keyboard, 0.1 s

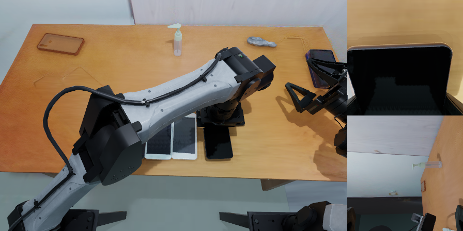R 322 391 298, -64 1 77, 1 100 0, 94. L 124 515 221, 4 100 1, 100 -4 0, 74. Camera 554, 0 90 43, 100 0 0

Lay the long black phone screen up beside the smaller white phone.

R> x1 L> d1 f3 s1 x16
